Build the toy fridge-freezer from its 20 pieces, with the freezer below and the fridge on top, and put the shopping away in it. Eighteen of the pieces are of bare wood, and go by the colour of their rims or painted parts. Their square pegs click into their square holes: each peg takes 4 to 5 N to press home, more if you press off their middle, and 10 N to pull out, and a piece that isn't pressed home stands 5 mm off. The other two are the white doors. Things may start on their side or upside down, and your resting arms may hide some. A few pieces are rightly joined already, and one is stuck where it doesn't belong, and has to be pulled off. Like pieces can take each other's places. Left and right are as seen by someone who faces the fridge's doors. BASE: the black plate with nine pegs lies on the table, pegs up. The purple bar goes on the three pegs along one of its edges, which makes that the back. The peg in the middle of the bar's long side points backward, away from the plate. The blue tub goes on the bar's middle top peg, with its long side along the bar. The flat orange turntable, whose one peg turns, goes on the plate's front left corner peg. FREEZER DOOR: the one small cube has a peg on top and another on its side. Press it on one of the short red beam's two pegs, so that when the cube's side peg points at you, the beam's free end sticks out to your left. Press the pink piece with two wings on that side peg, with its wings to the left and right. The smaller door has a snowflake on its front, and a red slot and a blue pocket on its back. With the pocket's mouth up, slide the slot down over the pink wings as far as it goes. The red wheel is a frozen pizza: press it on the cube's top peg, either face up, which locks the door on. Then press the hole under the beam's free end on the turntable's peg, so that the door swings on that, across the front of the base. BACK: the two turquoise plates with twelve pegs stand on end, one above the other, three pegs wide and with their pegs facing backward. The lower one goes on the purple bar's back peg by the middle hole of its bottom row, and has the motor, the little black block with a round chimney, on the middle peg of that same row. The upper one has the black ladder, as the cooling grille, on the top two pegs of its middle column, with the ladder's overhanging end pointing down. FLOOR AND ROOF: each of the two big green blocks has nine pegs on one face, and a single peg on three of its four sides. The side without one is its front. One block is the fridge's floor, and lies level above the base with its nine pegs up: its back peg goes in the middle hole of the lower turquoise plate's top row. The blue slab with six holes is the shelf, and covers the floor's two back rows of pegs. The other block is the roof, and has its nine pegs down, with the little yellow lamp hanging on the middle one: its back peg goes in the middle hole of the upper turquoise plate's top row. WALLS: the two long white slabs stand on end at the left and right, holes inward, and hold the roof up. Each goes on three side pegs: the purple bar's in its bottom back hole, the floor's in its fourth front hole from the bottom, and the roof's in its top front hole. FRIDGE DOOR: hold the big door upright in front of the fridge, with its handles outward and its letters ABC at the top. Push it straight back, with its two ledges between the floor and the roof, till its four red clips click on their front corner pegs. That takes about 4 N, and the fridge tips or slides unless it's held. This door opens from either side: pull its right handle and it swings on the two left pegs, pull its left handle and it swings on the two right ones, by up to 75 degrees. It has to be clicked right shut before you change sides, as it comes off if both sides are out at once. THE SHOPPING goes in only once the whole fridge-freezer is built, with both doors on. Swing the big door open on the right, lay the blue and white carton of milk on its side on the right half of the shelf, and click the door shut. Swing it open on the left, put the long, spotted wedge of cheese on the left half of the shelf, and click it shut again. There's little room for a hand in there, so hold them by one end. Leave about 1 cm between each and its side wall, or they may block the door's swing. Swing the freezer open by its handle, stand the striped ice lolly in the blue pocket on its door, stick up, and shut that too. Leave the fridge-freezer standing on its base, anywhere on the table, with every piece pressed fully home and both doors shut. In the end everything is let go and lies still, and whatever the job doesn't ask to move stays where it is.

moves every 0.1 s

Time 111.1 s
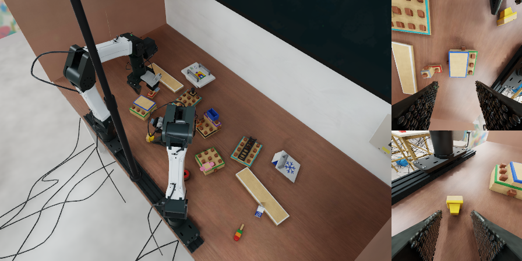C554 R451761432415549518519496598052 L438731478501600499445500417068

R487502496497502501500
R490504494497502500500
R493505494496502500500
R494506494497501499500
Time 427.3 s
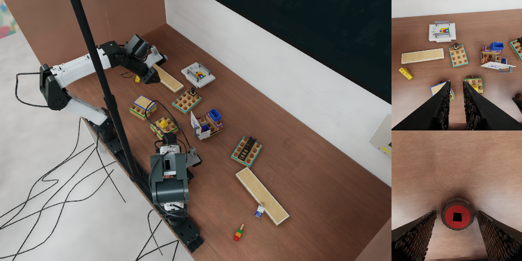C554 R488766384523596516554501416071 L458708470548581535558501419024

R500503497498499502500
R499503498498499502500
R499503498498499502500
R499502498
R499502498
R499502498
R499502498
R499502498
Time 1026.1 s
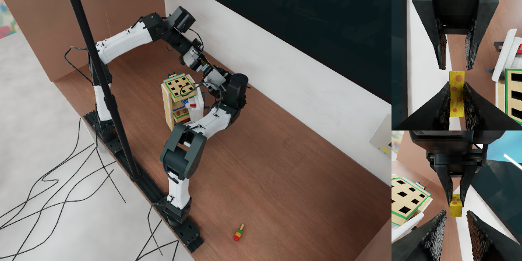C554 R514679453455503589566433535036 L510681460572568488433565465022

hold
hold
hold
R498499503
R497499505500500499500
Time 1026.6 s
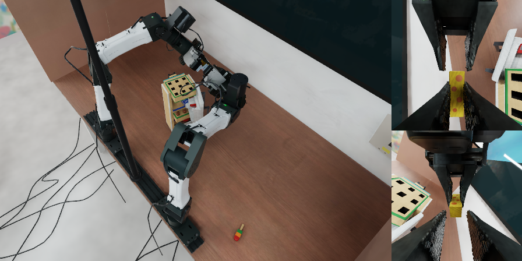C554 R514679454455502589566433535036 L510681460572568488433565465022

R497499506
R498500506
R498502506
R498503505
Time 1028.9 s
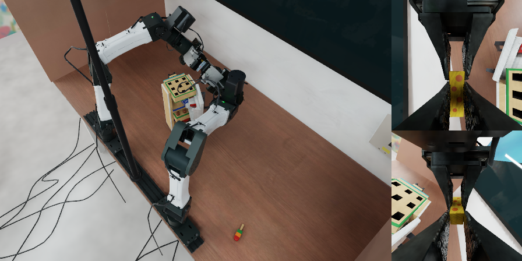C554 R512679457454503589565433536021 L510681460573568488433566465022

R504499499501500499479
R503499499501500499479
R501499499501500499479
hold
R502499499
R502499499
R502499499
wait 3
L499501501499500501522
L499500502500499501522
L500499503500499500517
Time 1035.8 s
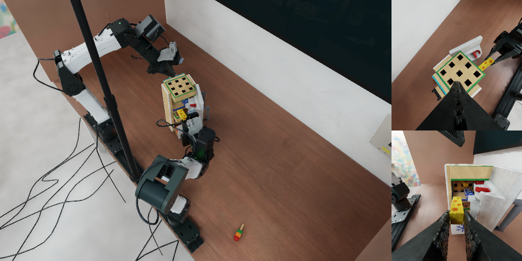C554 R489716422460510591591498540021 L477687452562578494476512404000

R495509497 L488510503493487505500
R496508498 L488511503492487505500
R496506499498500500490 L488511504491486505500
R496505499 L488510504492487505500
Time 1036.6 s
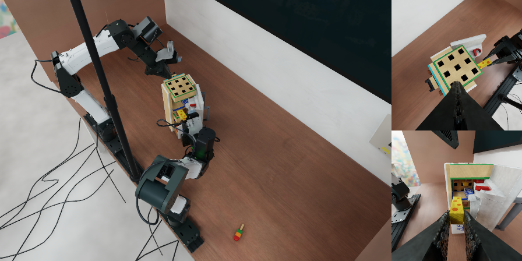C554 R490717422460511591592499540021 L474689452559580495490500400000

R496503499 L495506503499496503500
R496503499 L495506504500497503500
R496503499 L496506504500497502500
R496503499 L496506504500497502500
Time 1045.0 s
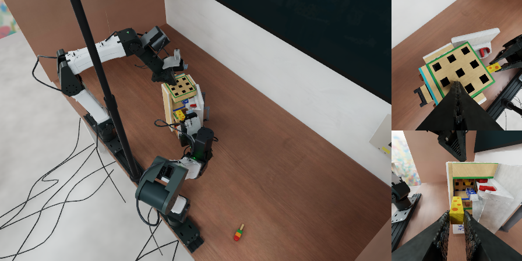C554 R488717423460511591591498541021 L478698452557582496493500400000

R500498508 L491530503498498513500
R501500509500503501490 L491531503498498513500
R502498510501504501490 L491531503498498513500
R502497512500504501490 L491531503498498513500
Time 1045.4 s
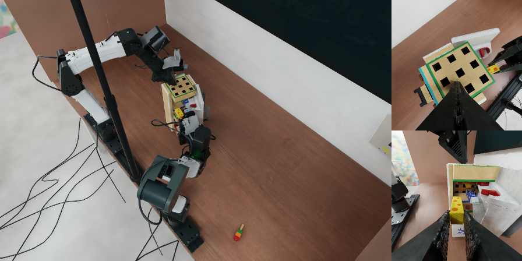C554 R487717424461510592592496539021 L478698452557582496493500400000

R503498510500504502490 L492530503498498513500
R503497511500504502490 L491531503498498513500
R503497513500504502490 L491531503498498513500
R502496514500504501490 L491531503498498513500
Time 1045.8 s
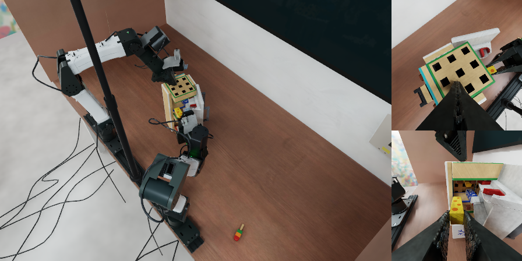C554 R486718426463512592593498537021 L478698452557582496493500400000

R503494514501504501490 L491530503498498513500
R503492515502504501490 L491531503498498513500
R503491516503504501490 L492531503498498513500
R503490517503504501490 L491530503498498513500
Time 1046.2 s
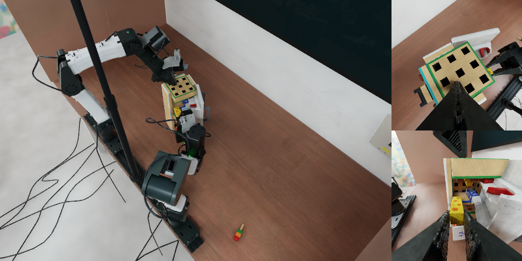C554 R485719428465512593593498535021 L478698452557582496493500400000

R503489517502505501490 L491531503498498513500
R503488517503505501490 L491531503498498513500
R504490517503505501490 L491530503498498513500
R504494516501505501490 L491530503498498513500
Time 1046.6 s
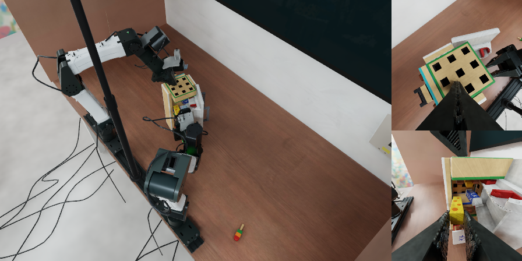C554 R483720431468512594595498532021 L478698452557582496493500400000

R503495515501505501490 L491530503498498513500
R503492513502504501490 L491531503498498513500
R505491511502503501490 L491531503498498513500
R505489510502502501490 L491531503498498513500
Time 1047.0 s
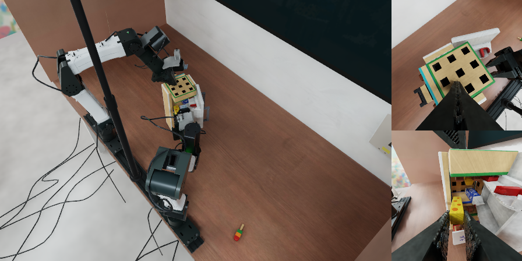C554 R483721432470513595595499530021 L478698452557582496493500400000

R505489509503501501490 L491530503498498513500
R504488509503501501490 L491530503498498513500
R504489509 L491531503498498513500
R504489509 L491531503498498513500
R504489509 L491530503498498513500
R504489509 L491530503498498513500
R504489509 L491530503498498513500
R503491507 L491531503498498513500
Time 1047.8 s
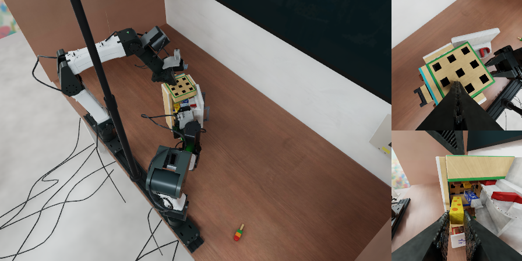C554 R484719433471512595596499530021 L478698452557582496493500400000

R502495504 L491531503498498513500
R501498502 L491531503498498513500
R501498501 L491530503498498513500
R501498501 L491530503498498513500
R501498501 L491531503498498513500
R501498501 L491531503498498513500
R501498501 L491530503498498513500
R501498501 L491530503498498513500
R500498501 L491530503498498513500
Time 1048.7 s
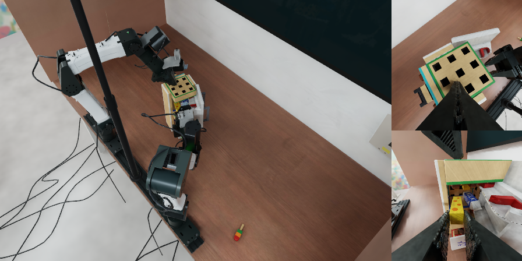C554 R484719434471511595596499529021 L478698452557582496493500400000

L491531503498498513500
L491531503498498513500
L491531503498498513500
R500500504 L491530503498498513500
R499500507 L491531503498498513500
R499501505 L492531503498498513500
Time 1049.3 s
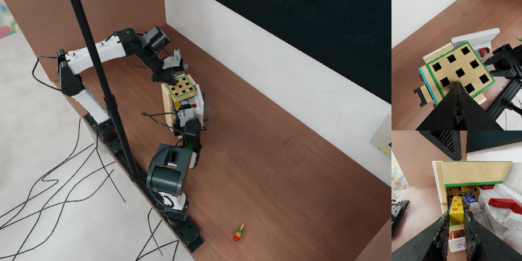C554 R484718435471511595596499529021 L478698452557582496493500400000

R498502505 L491530503498498513500
R498501506 L491530503498498513500
R498502505 L491531503498498513500
R498501506 L491531503498498513500
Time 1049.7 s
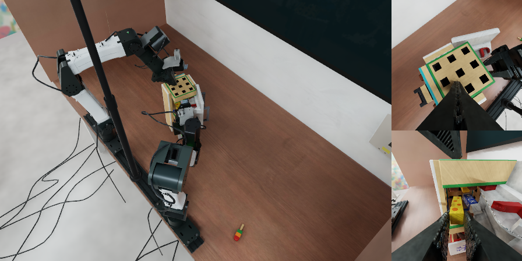C554 R484719437471511595596499529021 L478698452557582496493500400000

R498501507 L491530503498498513500
R497502508 L491530503498498513500
R497504508 L491531503498498513500
R497504506 L491531503498498513500
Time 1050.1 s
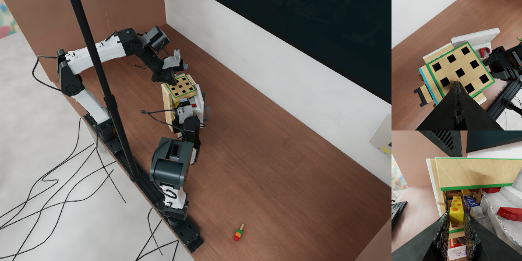C554 R483719439471510595596499529021 L478698452557582496493500400000

R498505506 L491530503498498513500
R497504506 L491530503498498513500
R497503505 L491531503498498513500
R497504505 L491531503498498513500
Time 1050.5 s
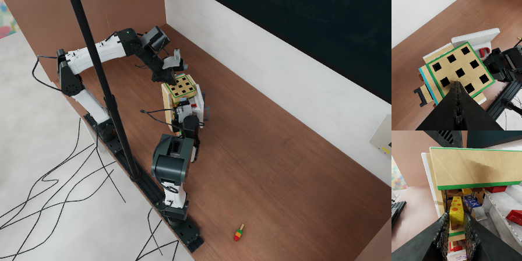C554 R482720441471511595596499529021 L478698452557582496493500400000

R498505506 L491531503498498513500
R498505505 L491530503498498513500
R499506503 L491531503498498513500
R499504501 L491530503498498513500
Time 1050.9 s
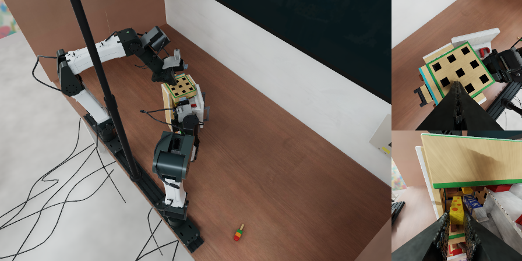C554 R482722443471510595596499529021 L478698452557582496493500400000

R498503501 L491530503498498513500
R498503500 L491530503498498513500
R498502500 L491531503498498513500
R499502500 L491531503498498513500
R499503500 L491531503498498513500
R499503500 L491530503498498513500
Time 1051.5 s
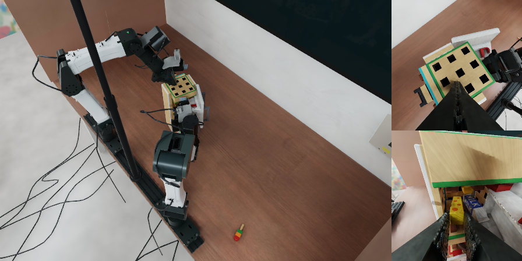C554 R482722443471510595596499529021 L478698452557582496493500400000

R499502500 L491530503498498513500
R499502500 L492530503498498513500
R499502500 L491531503498498513500
R499502500 L491531503498498513500
R499502500 L491531503498498513500
R499501500 L491530503498498513500
L491530503498498513500
L491530503498498513500
L491531503498498513500
L491531503498498513500
R500501500500500501514 L491531503498498513500
R501501499500501501508 L491530503498498513500
R501501499500501501506 L491530503498498513500
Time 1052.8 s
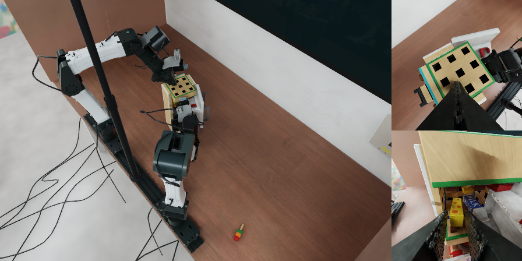C554 R482722443471510595596499529030 L478698452557582496493500400000

R501502499 L491530503498498513500
R500503499 L491531503498498513500
R500503499 L491531503498498513500
R500503499 L491531503498498513500
R500503499 L491531503498498513500
R500503499 L491530503498498513500
R500503499 L491530503498498513500
R500503499 L491530503498498513500
R500503499 L491531503498498513500
R500503499 L491531503498498513500
R500503499 L491531503498498513500
R500502499 L491530503498498513500
R500502498 L491530503498498513500
R500502499 L491530503498498513500
R500502499 L491531503498498513500
R500502498 L491531503498498513500
R500502498 L491530503498498513500
R500502499 L491530503498498513500
R500502498 L491530503498498513500
R500502498 L491531503498498513500
R500502498 L491531503498498513500
R500502498 L491531503498498513500
R500502499 L491530503498498513500
R500502498 L491530503498498513500
R500502493 L491530503498498513500
R501502488 L491531503498498513500
R502501484 L491531503498498513500
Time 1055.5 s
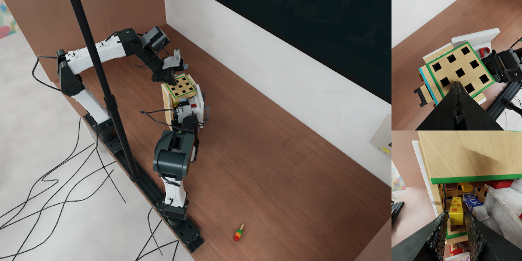C554 R482723442472511595596500528029 L478698452557582496493500400000

R502499481 L491531503498498513500
R504496477 L491530503498498513500
R506498474 L491531503498498513500
R503499477 L491530503498498513500
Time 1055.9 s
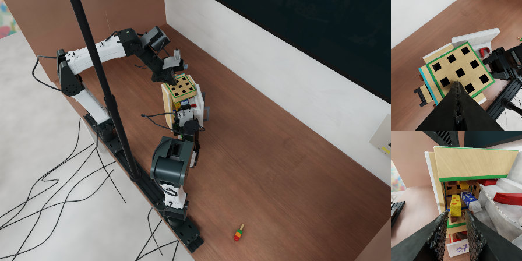C554 R484721437474509596597500526029 L478698452557582496493500400000

R502500479498497499500 L491530503498498513500
R501502481498497499500 L491531503498498513500
R501500481 L491531503498498513500
R500501483 L491530503498498513500
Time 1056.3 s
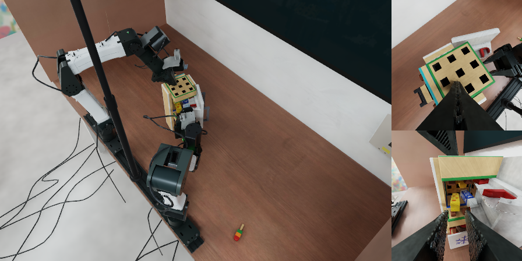C554 R486720433474510596596500526029 L478698452557582496493500400000

R500503484 L491530503498498513500
R500503485 L491531503498498513500
R500504485 L491531503498498513500
R499504486 L491530503498498513500
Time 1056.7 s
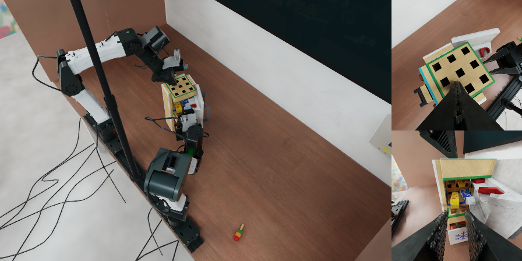C554 R487719430474509596596500526029 L478698452557582496493500400000

R498504489 L491530503498498513500
R497504491 L491530503498498513500
R498505492 L491531503498498513500
R498505492 L491531503498498513500
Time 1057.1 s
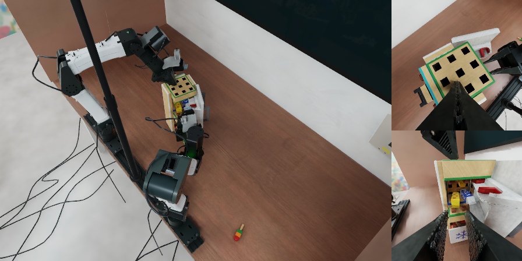C554 R487719429473509596596500527029 L478698452557582496493500400000

R498505493 L491530503498498513500
R498505493 L491530503498498513500
R498505493 L491530503498498513500
R498505493 L491531503498498513500
R498505493 L491531503498498513500
R498505493 L491531503498498513500
R498504495 L491530503498498513500
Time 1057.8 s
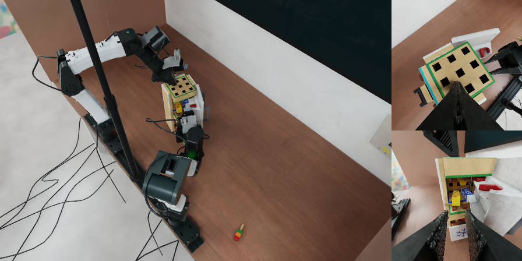C554 R487720428472510596596500528029 L478698452557582496493500400000

R499502497 L491530503498498513500
R499502498 L491531503498498513500
R500501498 L491531503498498513500
L491530503498498513500
L491530503498498513500
L491531503498498513500
L491531503498498513500
L491530503498498513500
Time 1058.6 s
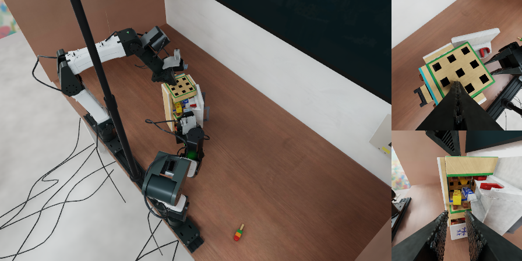C554 R487720427472510595596499529029 L478698452557582496493500400000

L491530503498498513500
L491531503498498513500
R501484498 L491531503498498513500
R502467496500500498500 L491530503498498513500
R502447495504499496500 L491530503498498513500
R504433498507499494500 L491530503498498513500
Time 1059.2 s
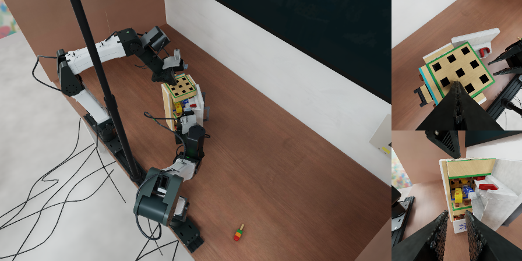C554 R487716424472517594596503528029 L478698452557582496493500400000

R504433496506498493500 L491531503498498513500
R504435494504498493500 L491531503498498513500
R505433494504497492500 L491531503498498513500
R505430493504497492500 L491530503498498513500
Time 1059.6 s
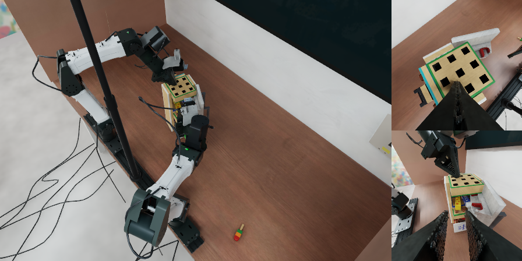C554 R489700420472522593596501529029 L478698452557582496493500400000

R507432493503496492500 L491530503498498513500
R508434493502495492500 L491530503498498513500
R510436492502494492495 L491531503498498513500
R511438492502493492495 L491531503498498513500
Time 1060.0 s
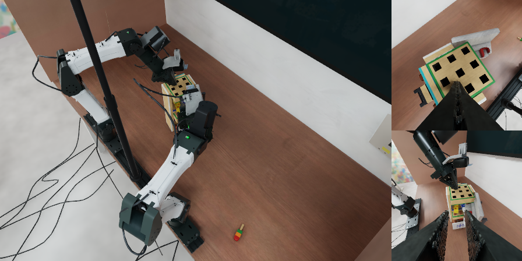C554 R492682416471527592595499530026 L478698452557582496493500400000

R514445492501492492500 L491530503498498513500
R515450492501491492500 L491530503498498513500
R521463494503490493500 L491531503498498513500
R525474496504488493500 L491531503498498513500
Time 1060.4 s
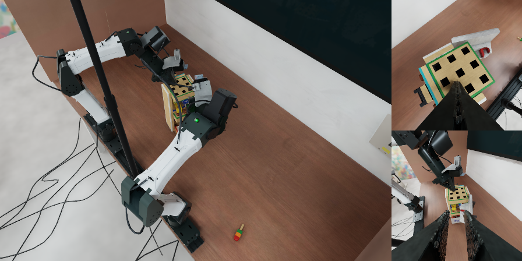C554 R500673412468535588594502534025 L478698452557582496493500400000

R524496501505488494500 L491531503498498513500
R521509505507489494500 L491530503498498513500
R518519506507490496500 L491530503498498513500
R511516504505492498500 L491531503498498513500
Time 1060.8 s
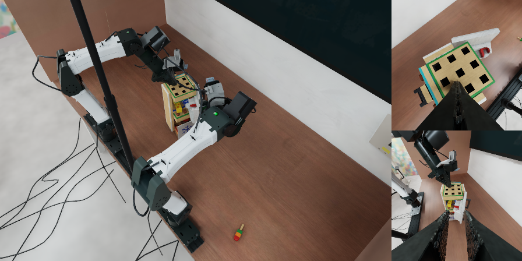C554 R508677412462534586591498541025 L478698452557582496493500400000

R510525506503493500500 L491531503498498513500
R511530507503495501500 L491530503498498513500
R514536509503496502500 L491530503498498513500
R514539510502496503500 L491531503498498513500
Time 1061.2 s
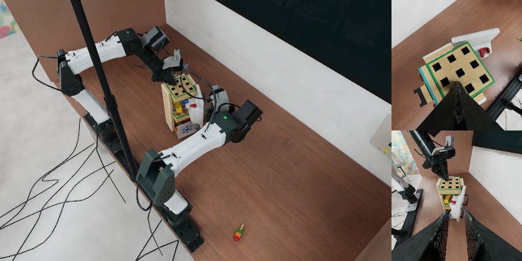C554 R512687414459533585590498544025 L478698452557582496493500400000

R513540510503496503500 L491531503498498513500
R512539510503497503500 L491530503498498513500
R510540510502497504500 L491530503498498513500
R507541511502497504500 L491531503498498513500
